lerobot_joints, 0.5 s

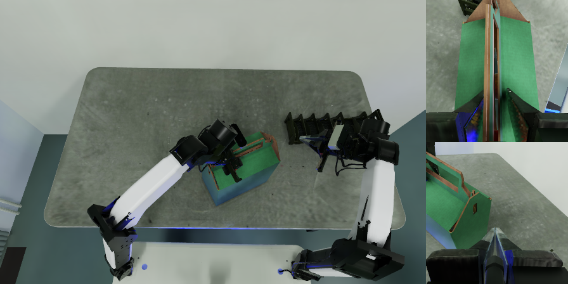R joints -19 90 92 -69 -59 -73, 364 -272 282, 46 74 -50, 88 -46 13, 0. L joints -48 110 120 -65 7 14, 308 -62 254, 26 -51 -82, -90 -45 0, 25. Camera 15 13 959, 44 -1 -90, 2 -100 2
{"right_j1.pos": -18.7, "right_j2.pos": 89.8, "right_j3.pos": 92.1, "right_j4.pos": -68.5, "right_j5.pos": -59.2, "right_j6.pos": -73.1, "right_grip.pos": 0, "left_j1.pos": -48.3, "left_j2.pos": 109.8, "left_j3.pos": 119.9, "left_j4.pos": -65.4, "left_j5.pos": 7.4, "left_j6.pos": 13.9, "left_grip.pos": 29}

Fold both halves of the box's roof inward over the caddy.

{"right_j1.pos": -18.8, "right_j2.pos": 90.6, "right_j3.pos": 91.9, "right_j4.pos": -73.6, "right_j5.pos": -60.5, "right_j6.pos": -73.5, "right_grip.pos": 0, "left_j1.pos": -48.2, "left_j2.pos": 108.3, "left_j3.pos": 113.8, "left_j4.pos": -61.5, "left_j5.pos": 7.5, "left_j6.pos": 13.3, "left_grip.pos": 0}
